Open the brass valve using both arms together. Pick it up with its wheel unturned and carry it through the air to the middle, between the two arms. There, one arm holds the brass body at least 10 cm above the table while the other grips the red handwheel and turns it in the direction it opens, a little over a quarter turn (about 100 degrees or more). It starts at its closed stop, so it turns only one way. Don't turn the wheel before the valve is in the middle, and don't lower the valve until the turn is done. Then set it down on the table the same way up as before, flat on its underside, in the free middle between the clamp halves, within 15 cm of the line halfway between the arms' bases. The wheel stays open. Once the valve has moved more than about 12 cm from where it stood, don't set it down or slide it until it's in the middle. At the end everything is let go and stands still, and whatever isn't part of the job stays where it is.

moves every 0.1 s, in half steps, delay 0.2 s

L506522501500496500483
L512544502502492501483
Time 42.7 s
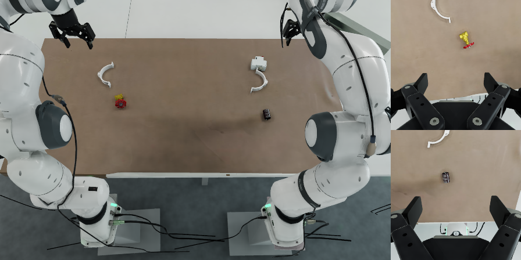C564 R598696436501600496600499498087e597650322 L389701435504599489599495489088e393653325

L520572504504486502484
L528590504504482502500
L533592498505480503500
L534592491506480501500
L534590489506478501500
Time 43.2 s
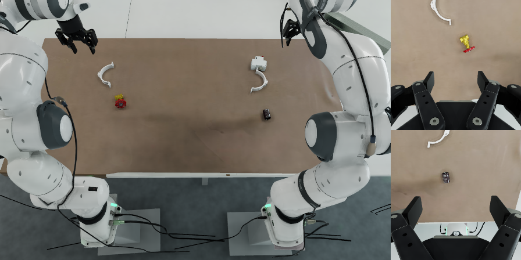C564 R598696436501600496600499498087e597650322 L390711437504599490600496494071e393653325

L534590484508478502500
L526562482506484501500
L527562480506484501500
L526564482508482502500
L528578486508480502500
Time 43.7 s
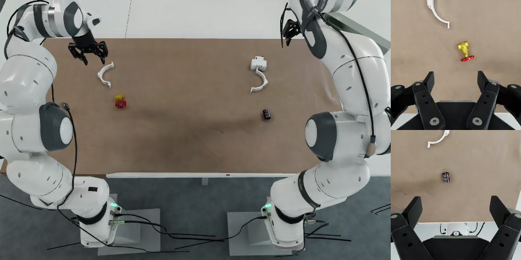C564 R598696436501600496600499498087e597650322 L394728438503600491600497505071e394653324

L527560485506484501500
L525566484506484501500
L523568487508482502500
L524580490508478502500
L522562489505484503500
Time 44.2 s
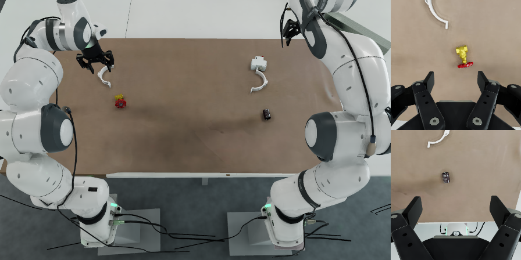C564 R598696436501600496600499498087e597650322 L397741438503600494599498513071e394652324

L521568491505484503500
L520572497505482503500
L521582500507480504500
L516572500504484505500
L516566500503486504500
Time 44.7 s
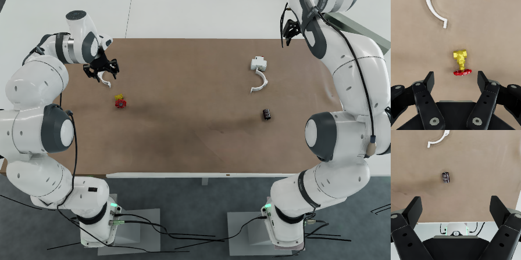C564 R598696436501600496600499498087e597650322 L399754437503600497597498523071e395653324

L512556502503488504500
L510548503504488505500
L510544503504490505500
L509536500504492505500
L509530500504492505500
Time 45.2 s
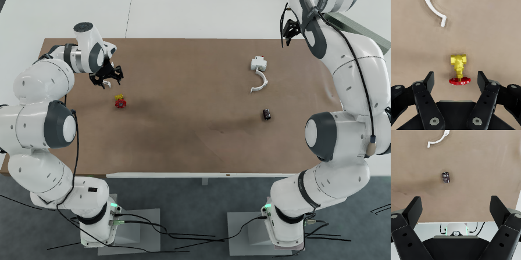C564 R598696436501600496600499498087e597650322 L401766437503600497595498531071e395654328

L508526502504494505500
L506522501504494505500
L506522501504494505500
L506524501503494506500
L506520501502496505500
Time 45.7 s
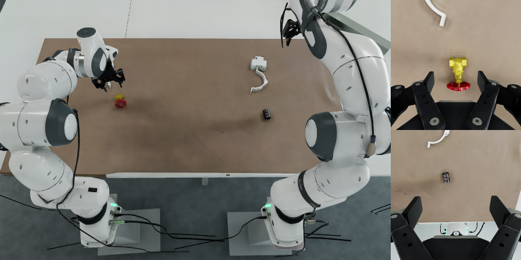C564 R598696436501600496600499498087e597650322 L401771437502600498594498534071e395654330

L508514502503496504500
L508508502
L507504504
L506502501
L506502501
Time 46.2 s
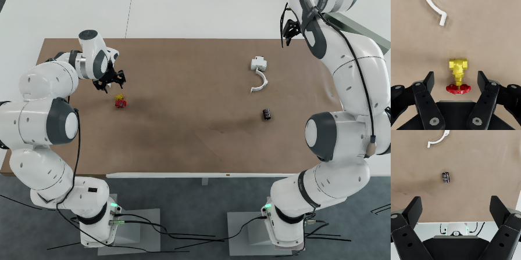C564 R598696436501600496600499498087e597650322 L402773437502600498594499535071e395655331

L504504500
L503502499
hold
hold
hold
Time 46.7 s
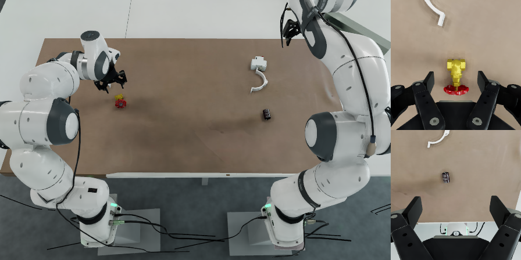C564 R598696436501600496600499498087e597650322 L403774437501600499593500536071e396655331

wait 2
L498512499
L498526499
L499544497
L500556500
L501558503
L500552504
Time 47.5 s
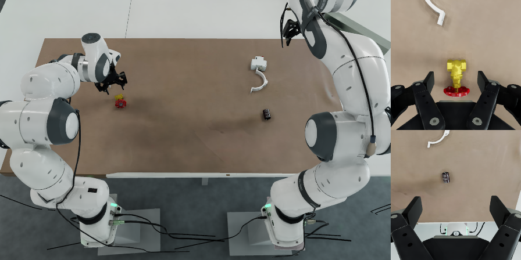C564 R598696436501600496600499498087e597650322 L403777436500600500593499536071e396655331

L502536505
L502528505
L502524505
L502522505
L501524503
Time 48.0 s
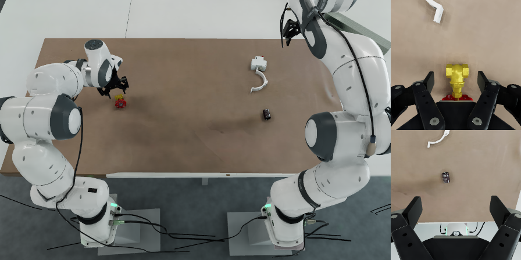C564 R598696436501600496600499498087e597650322 L403784436501600500593500536071e396656335

L501520503
L501520503
L502522505
L502518505
L502514505
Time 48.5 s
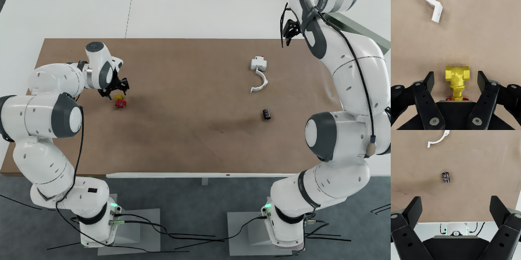C564 R598696436501600496600499498087e597650322 L403787436501600500593500536071e396657337

L501510503
L501508503
L500506504
L500504504
L500502504
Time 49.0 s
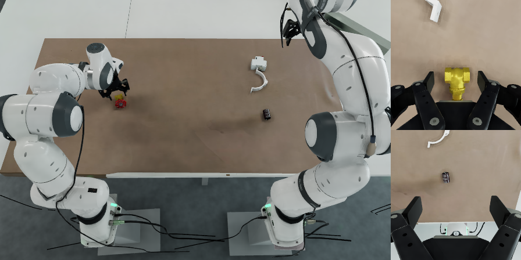C564 R598696436501600496600499498087e597650322 L403789436501600500593500536071e396657338

L500500504
L500498504
L500498504
L500498504
L500498504
hold
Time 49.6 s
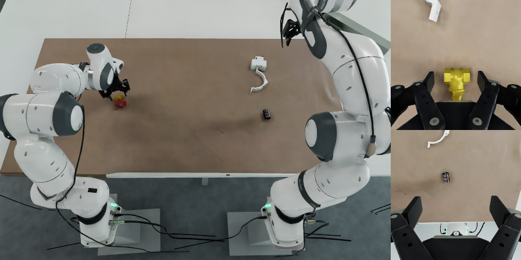C564 R598696436501600496600499498087e597650322 L403789436501600500593500536071e396658338

hold
hold
hold
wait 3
L499498497499498502460
L499498497499498502460
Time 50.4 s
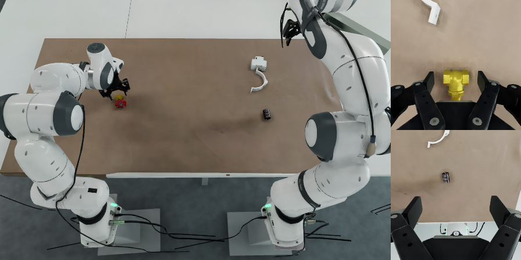C564 R598696436501600496600499498087e597650322 L403789437500600500593500536071e396658339

L499498497500500500460
L499498497498500499460
L499498497498500499462
L499498497498500499462
L501498498500500500462
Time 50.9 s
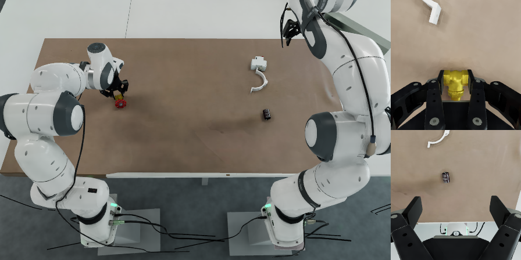C564 R598696436501600496600499498087e597650322 L403789437500600500593500537039e396658339

hold
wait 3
R477506508502500505492 L503478499
R455512516501502510492 L504456500
R429520525502502517493 L513432505496492498490
R411528533502504522500 L521410507495484497490
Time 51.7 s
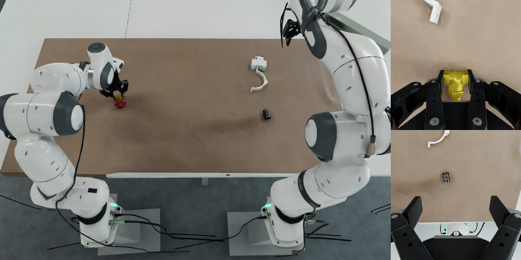C564 R598696436500600496600500498083e597650323 L403789437500600499593501537039e396658338

R405530537502504522500 L527402508494478494490
R402530537504506523500 L542406511495474493490
R402530537504506523500 L554414514493472492490
R401528535503506524500 L562422516491470491490
R422522526501506519500 L554442514493476492490
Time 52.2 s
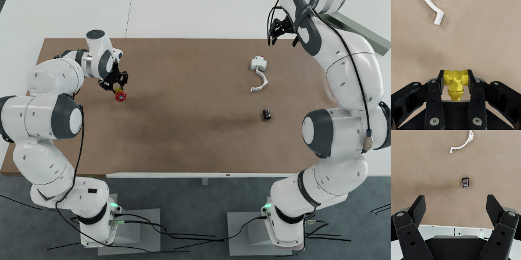C564 R583701441488599498599512498080e596651326 L406776439500600495589502546039e396657336

R423522524503506520500 L560452519494476490490
R417524527503506520500 L567458523494474490490
R407526529504506523500 L578460529492472489490
R423524524502504517500 L567470528492478489490
R423526524501504519500 L571474532492476489490
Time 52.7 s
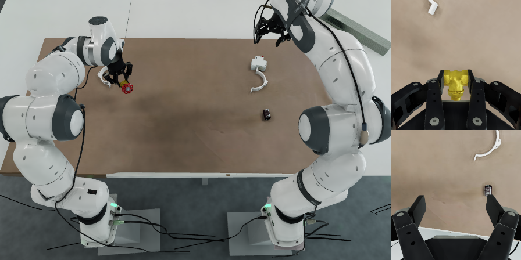C564 R569705446476597499597524496080e595652329 L414765441504600491580502560039e398657336

R418526525502506522500 L575478534492474486490
R408530530503506524500 L584476539492470486490
R423524524503506520500 L571480532493478487490
R421526523501506519500 L575480534493476487490
R416528524503506520500 L578482536493474487490
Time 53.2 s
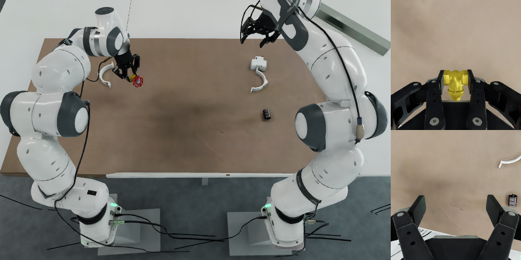C564 R555710451465594501594535495080e593653332 L426760445510599488570501571039e400659340

R408530527504506523500 L586480538492472486490
R424526522501506519500 L573484533493478487490
R424528522501506519500 L577486535493476487490
R420528525502506522500 L580486537494474485490
R410532526504506523500 L588484539493470484490
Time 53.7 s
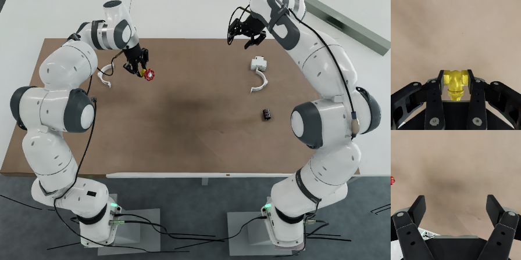C564 R541715455455589503589545494080e591655336 L438757450516598487560501580039e402662345

R427528521501504519500 L573486533494478485490
R425532520501504519500 L575488534494476485490
R421532523503504520500 L577488538495474484490
R413536525505504523500 L587488541494470483490
R428530520506502519500 L574488536496476486490
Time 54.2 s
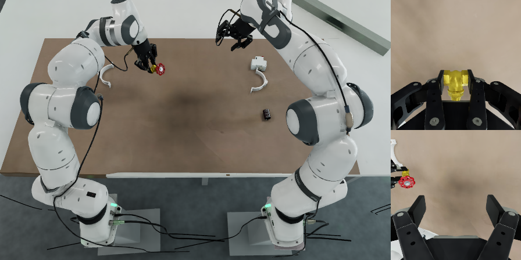C564 R528721459446584504583554492080e589656340 L450756455523596487547501588039e405666350

R428534520506502519500 L577490538497476485490
R425536520505502521500 L581490540497474485490
R419538522505502523500 L585488544496472482490
R433534518504502518500 L574490543500476484490
R438536516505502516500 L570492543500476484490
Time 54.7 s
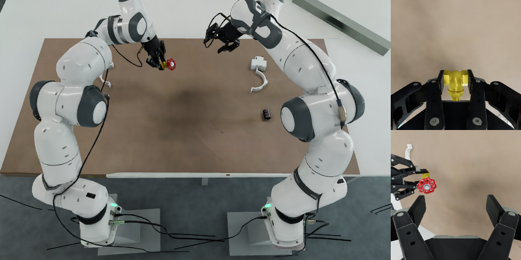C564 R514727462436577507576564491080e586659344 L463755459529595487534502594039e408670355

R447530514505502516500 L562494541501478485490
R449524513506502515500 L557492538501480485490
R458522511504502514500 L551490535501482485490
R463518509503502511500 L544490531501484487490
R468514508504500509500 L539490528502486488490
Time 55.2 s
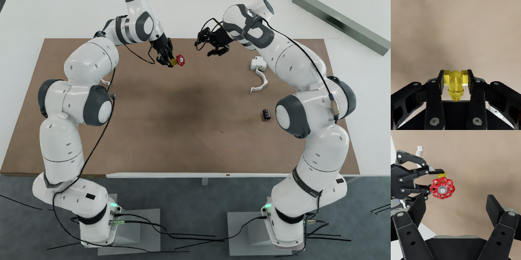C564 R504734465430571508570571491080e584662348 L472755463535593490523502597039e410673358

R473512508504500509500 L535490528502488488490
R473510508505502507500 L533490527502488488490
R475510509505502507500 L534490525502488488490
R473510508505502507500 L534490525502488488490
R477508505505500507500 L530492524502490488490
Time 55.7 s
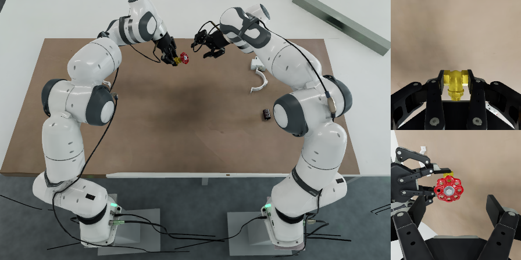C564 R500737465427568508567573491080e583663350 L477755465537593492518502598039e412675359

R481506506503500506500 L524492522501492489490
R487502507504502505500 L521492520501492489490
R490500506 L516490520503492490490
R490498506 L517490519503494490490
R489498503 L515488518503494490490
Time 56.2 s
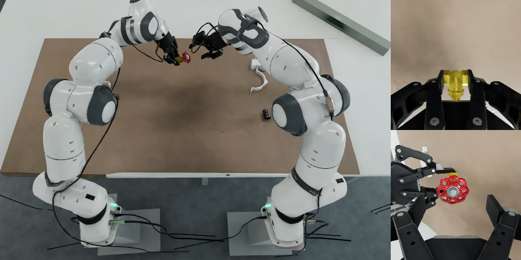C564 R498738466426567509566574491080e582664351 L479755465538592492515502599039e412675359

R492500502 L513492514502496492490
R496502500 L506494510501496494490
L501498507
L498500504
hold
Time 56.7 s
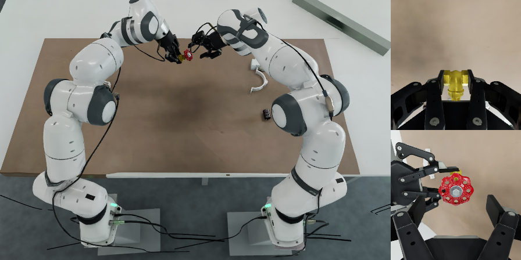C564 R497738466425565510565576492080e582664351 L481754467542591495513500599039e412676360

hold
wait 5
R486510504
R477520505499498502500
R473524508
R469526510
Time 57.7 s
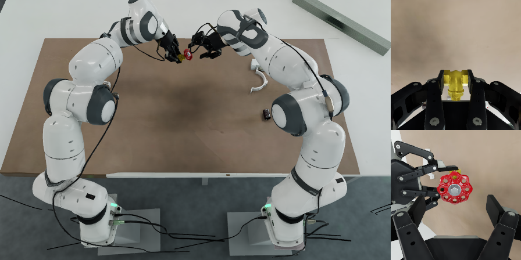C564 R497738466425565510565576492080e582664351 L481754468542590495512500599039e412676360

R469524515
R469518515
R471512516
R475510516
R475508516
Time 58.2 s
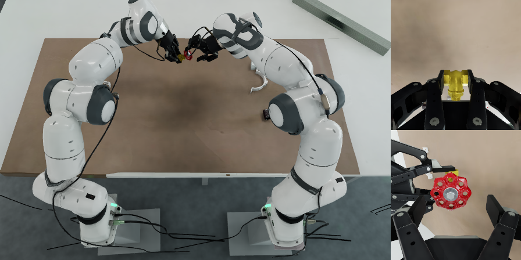C564 R493743466425565510565576491080e580666353 L481754468542590495512500599039e412676360

R476508514
R476508514
R481506514
R484502512
R489498512
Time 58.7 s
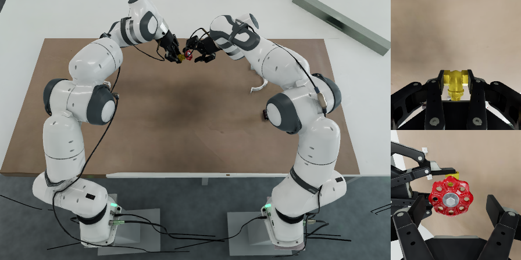C564 R490745466425565510565576492080e579667354 L481754468542590495512500599039e412676360

R489496512
R489496512
R490498510
R491500509
R493500508
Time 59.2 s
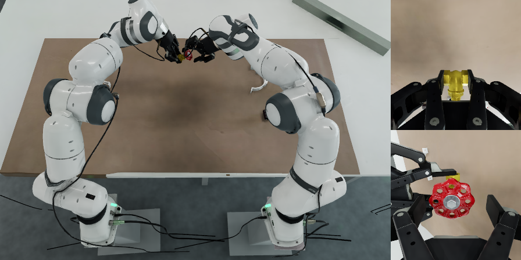C564 R490745467425565510565576492080e579668355 L481754468542590495512500599039e412676360

R497500505
hold
hold
hold
R502498496
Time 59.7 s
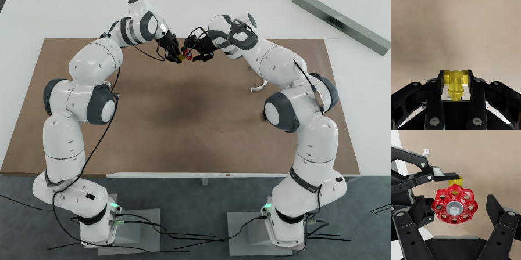C564 R489745468424565510564576492080e578669356 L481754468543590495512500599039e412676360

R502498496
R502498496
R502498496
R502498496
R502500496
R502500496
R502500496
R502500496
R502500496
R502500496
R502500496
R502500496
R502500496498500499460
R504500497498500499460
R504500497498500499460
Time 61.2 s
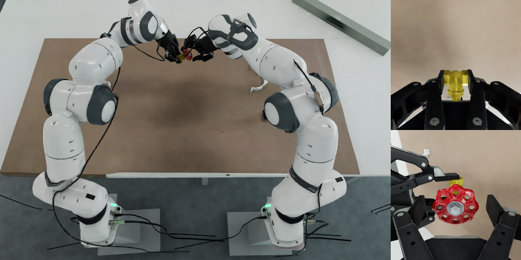C564 R488745468424565510564576492079e578669356 L481754468542590495512500599039e412676360

R504500497500500500460
R504500497501498498460
R504500497501498498460
R502500496501498498460
R502500496
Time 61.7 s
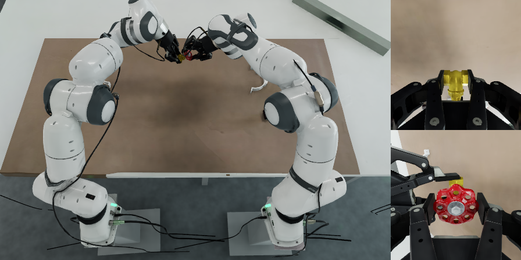C564 R488745468424565510564576491057e578669356 L481754468542590495512500599039e412676360

R502500496
R504500497
hold
R504500497494504499490
R504502497487510499490
R503502499469526503490
R503502499456538505490
R503502499437556507490
R503502499422568509490
R503502499409580512490
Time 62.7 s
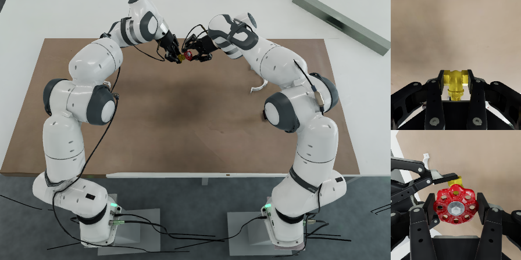C564 R488745468425565509561574472057e578669356 L481753468542590495512500599039e412675360

R501500498402586512490
R500500500399588513490
R500500500397590514490
R500500500396592516490
R500500500396592516490
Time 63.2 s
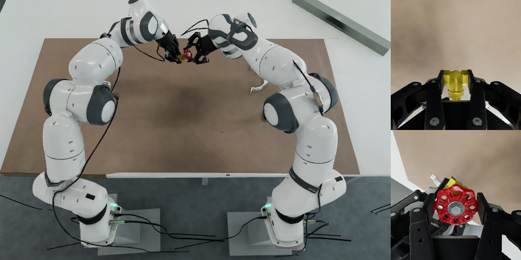C564 R489745468426566509526542413057e577669356 L481754468542590495512500599039e412675360

R502500501405584514490
R502500501413578514490
R502500501431562513490
R502500501444550510490
R502500501466532509490
